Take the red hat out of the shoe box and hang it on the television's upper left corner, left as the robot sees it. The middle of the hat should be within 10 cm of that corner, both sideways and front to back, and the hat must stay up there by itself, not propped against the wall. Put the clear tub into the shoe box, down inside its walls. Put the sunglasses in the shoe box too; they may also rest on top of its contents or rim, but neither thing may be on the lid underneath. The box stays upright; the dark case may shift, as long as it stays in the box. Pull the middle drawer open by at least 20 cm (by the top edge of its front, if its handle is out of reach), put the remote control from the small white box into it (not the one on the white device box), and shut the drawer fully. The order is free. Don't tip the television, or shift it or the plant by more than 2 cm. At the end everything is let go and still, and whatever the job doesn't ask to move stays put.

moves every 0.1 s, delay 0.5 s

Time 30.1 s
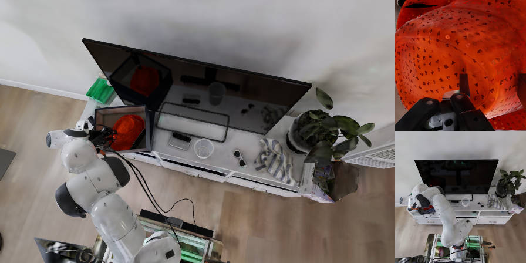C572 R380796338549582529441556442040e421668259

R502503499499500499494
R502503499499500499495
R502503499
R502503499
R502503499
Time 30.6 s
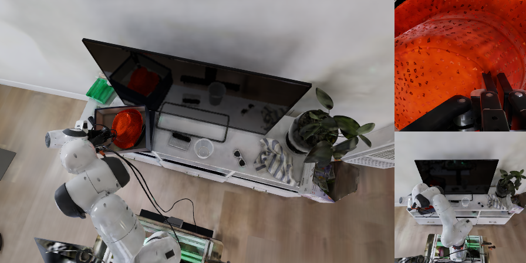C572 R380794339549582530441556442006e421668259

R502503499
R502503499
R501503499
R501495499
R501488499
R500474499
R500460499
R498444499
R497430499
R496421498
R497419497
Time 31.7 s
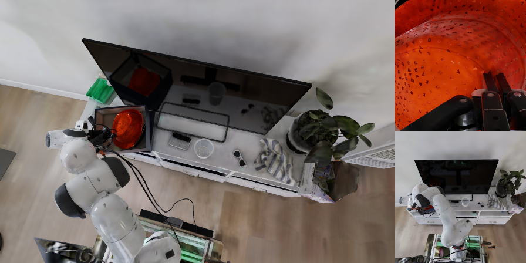C572 R381794338550581529442557442005e421667259

R499420495
R500423494
R501444493
R500463493499500503496
R500480493499500503496
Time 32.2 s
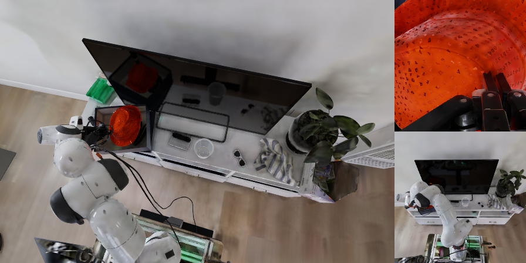C572 R380780340551581529443558442005e423661255

R499489493
R498491494499501503496
R497489496500501503496
R497488497500501503496
R498489498
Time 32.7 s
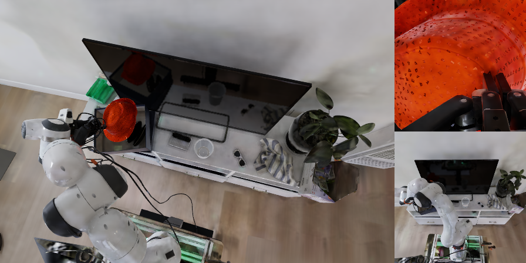C572 R381760340551580530443558442005e426651249

R499493499
R500498499
hold
R500504500
R499503501
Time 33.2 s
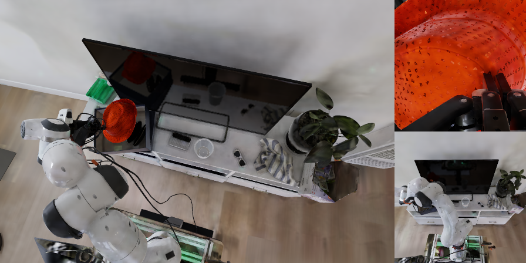C572 R380759339550582529442557442005e427650248

R499502502
R498501503
R498501503
R498501503
R498501503
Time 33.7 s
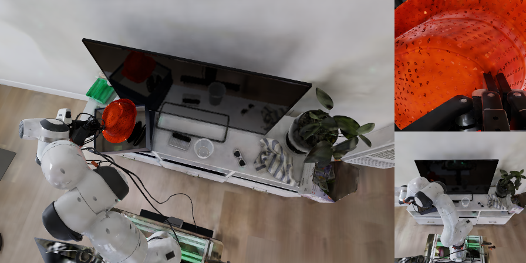C572 R381757338550582529441556442005e428648247

R498501503
R498501502
R499501502
R499501502
R499478503498492497497
R499455503496485494497
R500433504495480490497
R502418502495477487497
R504412499494477485497
R506412498494476484497
R507415499494477484497
R507417500494477484497
R507418501494477483497
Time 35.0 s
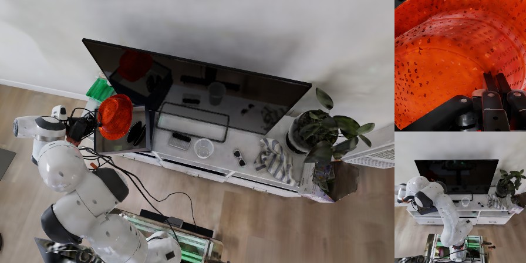C572 R379748340549581533452556432005e428646245

R506418501494476483497
R506418502495476483497
R506417503495476483497
R506417504495476483497
R506417505495477483497
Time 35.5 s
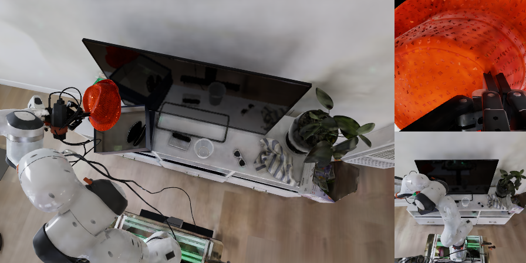C572 R379718342550576541484555418005e432638236

R506420510495477483497
R506423514495477483497
R507429525495477483497
R507434533495478484497
R507450541496482486497
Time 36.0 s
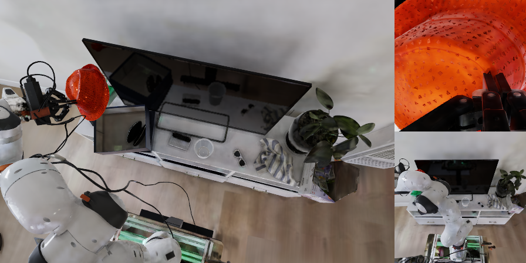C572 R378689344548572551520547414004e434633228

R504466548496485489497
R501480551497488491497
R500491555497490492497
R499496558498491494497
R499497558499492495497
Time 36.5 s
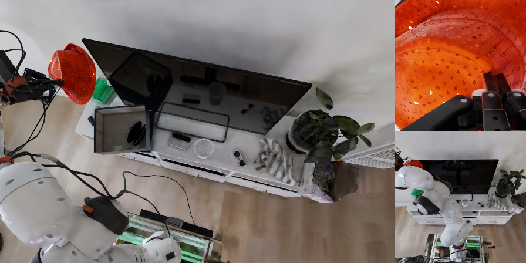C572 R380662350544567560553535423004e436632227

R500501558499493496497
R500504556500494496497
R499505548500495497497
R500511537501497498497
R500515526502498498497
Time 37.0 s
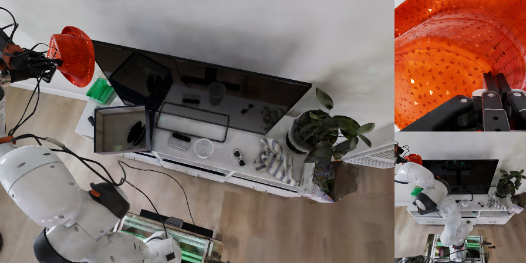C572 R382655366541566563568524430004e433638236

R501515518502499498497
R502513513503500498497
R504511510
R505509509503500499497
R505507506
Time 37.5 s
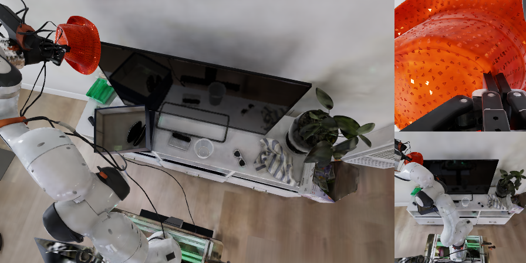C572 R383659382539567564573520435004e429648247

R505507505503501499497
R505508504502501499497
R504509503502502499497
R504509503503502499497
R503507503503502499497
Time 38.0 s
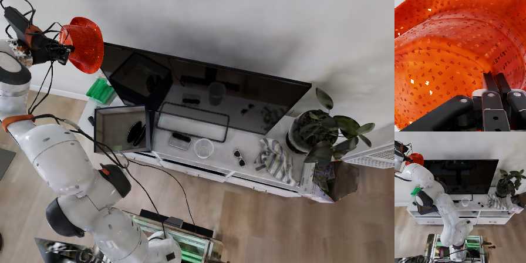C572 R384664386538567564574520436004e429650249

R503505503503501499497
R503502502503501499497
R503501502503502499497
R503500501503502499497
R503500501503502499497
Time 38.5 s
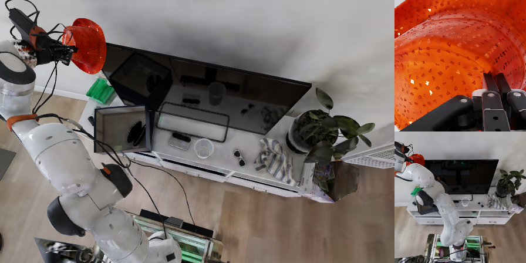C572 R385667387538567564574519436004e429650250

R502500500
hold
R502499499
R502498498
R501497498
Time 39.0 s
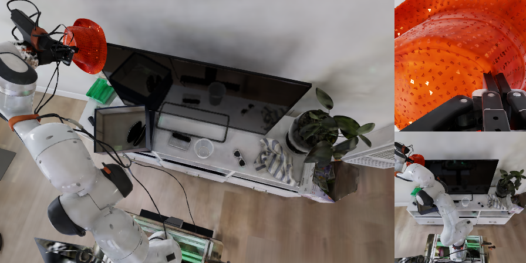C572 R385668388538566564574520436004e429650250

R501497498
R501498498
hold
hold
hold
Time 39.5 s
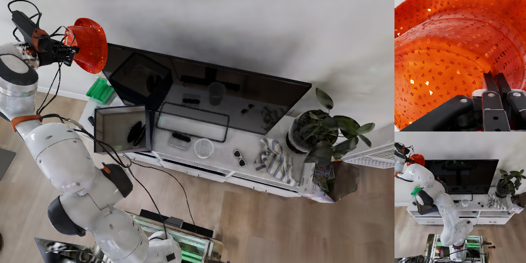C572 R385669389539565565573520435004e430650250

hold
hold
hold
hold
hold
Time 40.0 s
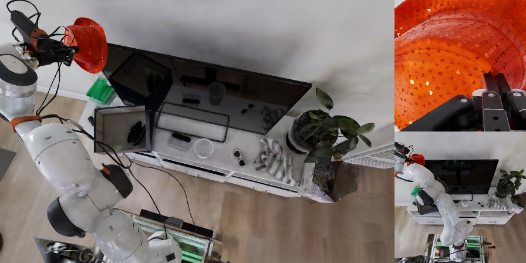C572 R385668388540564565574520435004e430649249

R499500500500500501529
R499500500500500501529
R499500500500500501526
R500501500499500500516
R499502500499500500506
R499502500
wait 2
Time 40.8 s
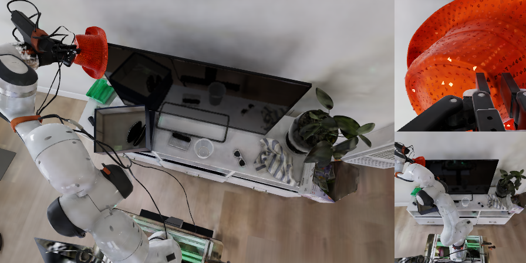C572 R385668388540564566573521435022e430649249

hold
hold
hold
hold
R496495493
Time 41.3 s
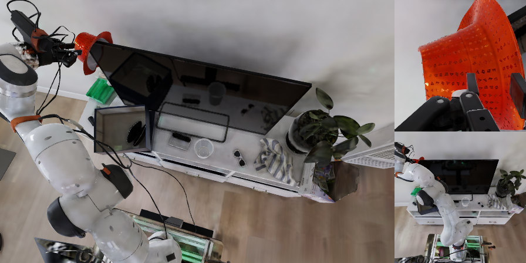C572 R385667388540564566573521435033e430649249

R492489487
R490484475499502503500
R489480465498504505500
R495483455497509509508
R502488448496514513508
R506494455497513511505
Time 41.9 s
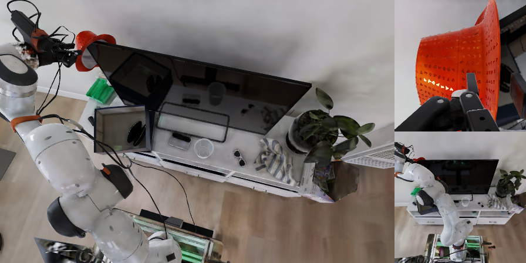C572 R385668388540564566573521435033e430649249

R509498453497515512505
R511501451497516513505
R511502457497514511500
R514505456496516512500
R515508453496519513500
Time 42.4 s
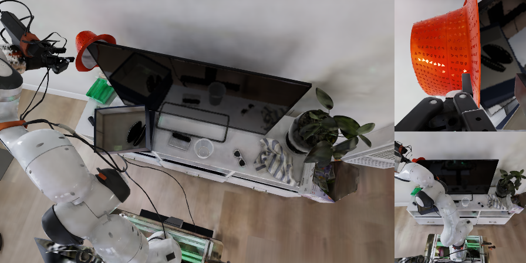C572 R382663376538571560566524429041e430645245

R516516454495522514507
R516521456495523514507
R517529461494524513507
R518534466494525513500
R518540472494526512500
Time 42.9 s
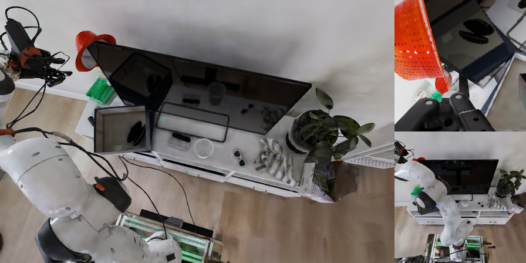C572 R383664362535580549548529418046e433639239

R519543477493526511500
R515531484496519507500
R515532488496518506500
R513534490496519506500
R511530492497516506500
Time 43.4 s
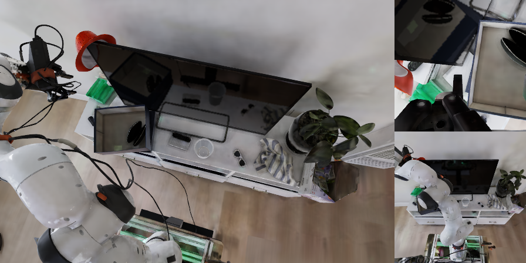C572 R387673349530590532518527405055e437635234

R511535495496518506500
R510539497496519507500
R508535499497517507500
R508538501497517507500
R507536501497517507500
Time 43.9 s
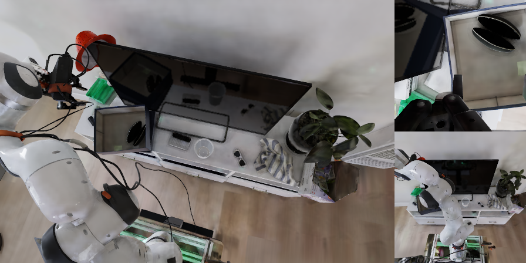C572 R391687344527595516492519402055e440635235

R507534500497517507500
R505524501498512505500
R504521501499511504500
R503518501499510504500
R502517501500509504500
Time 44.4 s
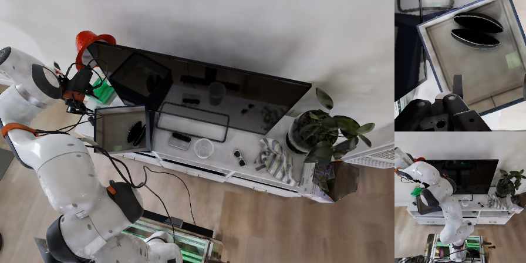C572 R395700342522597504471510405055e442636237

R503516501500508503500
R503514502500507503500
R503512501500507502500
R502511502500506502500
R502511502500506502500
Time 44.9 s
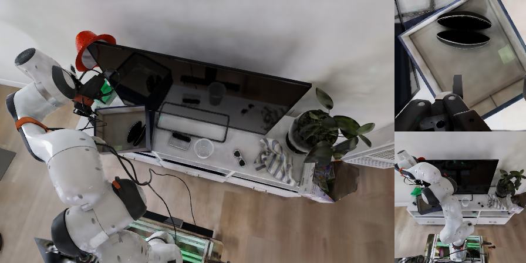C572 R396709342517598496458503410055e443637239

R502510502501506502500
R501508502501505502500
R501505502502503501500
R501503502502502501500
R501502502
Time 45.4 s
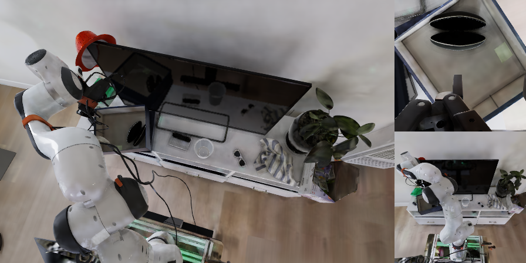C572 R397714342514599492451500413055e444638241

R501501502
R501501502
hold
hold
R501499498
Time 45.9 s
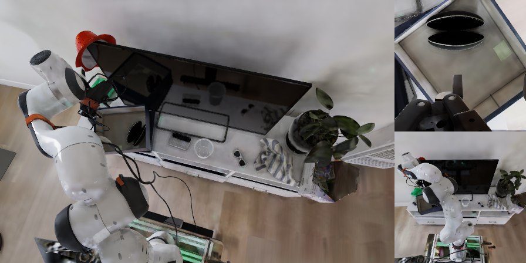C572 R398716342513599491449499414055e444638241

R501498498
R501497498
R501498498
R501499499
hold
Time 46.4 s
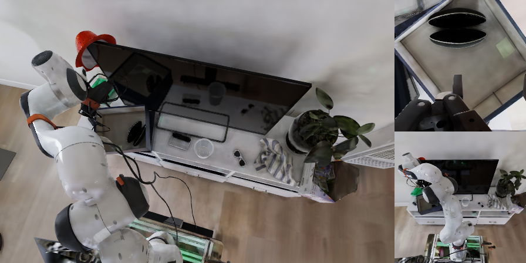C572 R397717343512599492448500415055e444638241

hold
hold
hold
hold
hold
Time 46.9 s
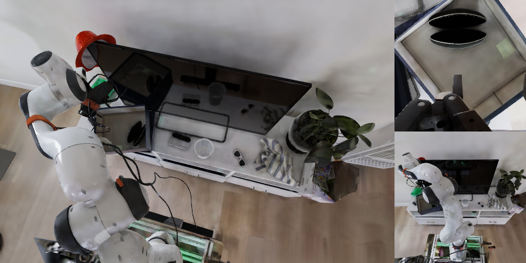C572 R398716342512599493448500415055e444637240

R513504498500501500500
R527509495500502500500
R540513492500503501500
R537510491
R539510489500502500500
R539509487501501500500
R541511485501501500500
R533509487
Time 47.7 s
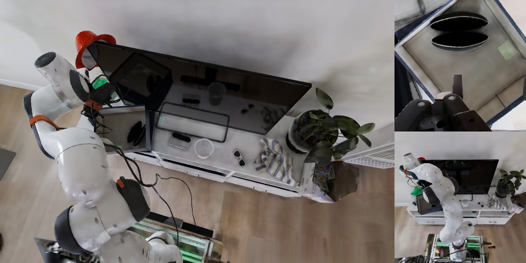C572 R401718342512599493446500416055e445636239

R535509487501500500500
R536509487501501501500
R541511487
R533508489501500501500
R534509489501500500505
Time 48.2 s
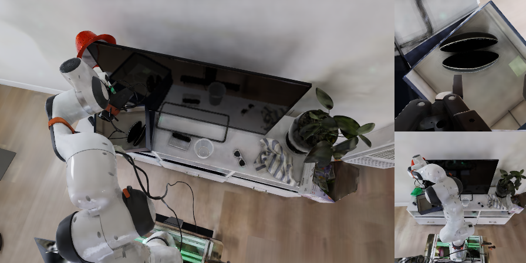C572 R416723340511599492441500419055e449633234

R534509489501500500505
R538511488501501501500
R531508490
R533508490
R534509490501500501500
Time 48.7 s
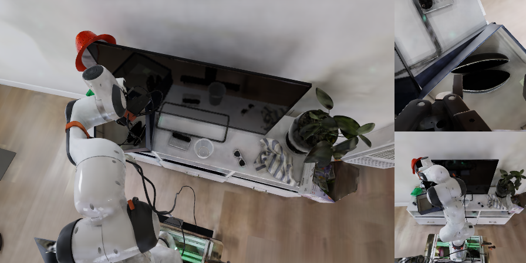C572 R431727337510599493438500421055e453630228

R537510489
R530508491501500500500
R531508491501500500500
R532508492501500500500
R537510491501500501500
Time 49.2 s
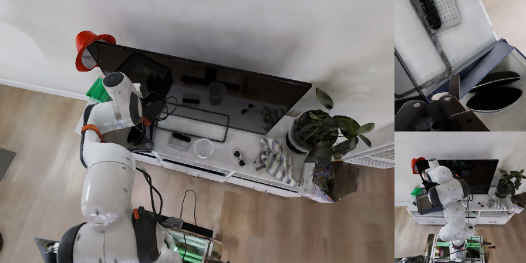C572 R445732334509599493435500424060e455628224

R530507493
R531508493501499501500
R532508493501500501500
R536510492
R529508494
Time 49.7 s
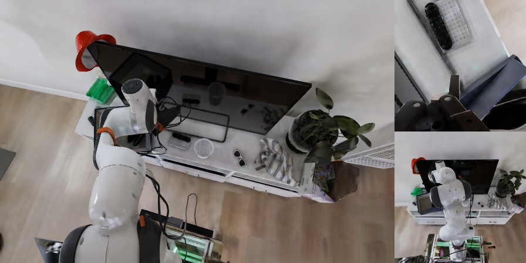C572 R459736330508599494432501427060e457627222

R531508494501499500500
R532509495501500500500
R536510494501500501500
R529508495
R531509496500499501500
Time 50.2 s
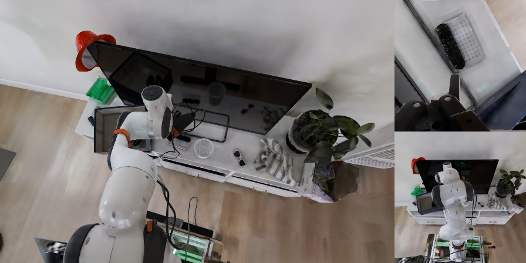C572 R473741327507600494429501430060e459627221

R533511497500500501500
R537513497
R530512500500499501500
R532514500500499501505
R533515501501499501505
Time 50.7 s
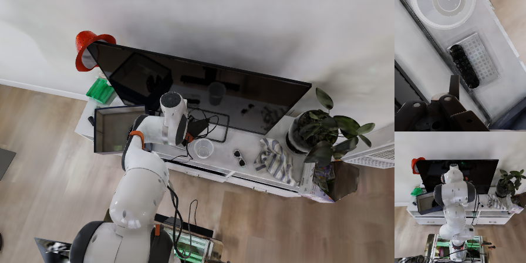C572 R487744324506600495426501433060e462627221

R538517500501500501500
R531514501
R533515501500499500500
R534515501500499500500
R539516501500499501500
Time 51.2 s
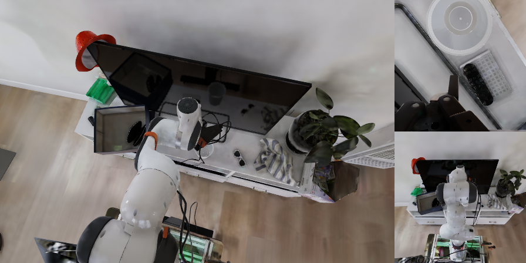C572 R501748320505600496424501436063e465627221

R532514503
R535514504499499501500
R537515506500499501500
R542516506500500501500
R535514507
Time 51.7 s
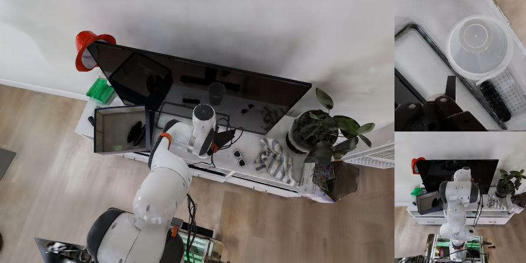C572 R514752317505600497421502439065e468628223

R537515507499499501500
R538517508500499501500
R542518507500499501500
R536516508
R537520507499499501500
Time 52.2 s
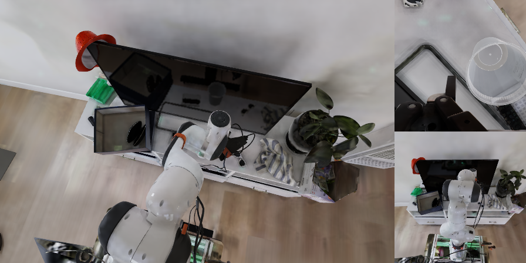C572 R528757313504600498419502442065e472630226

R537524508500500501500
R540527508
R533524509500499501500
R532529508500499501500
R531533509500500501500
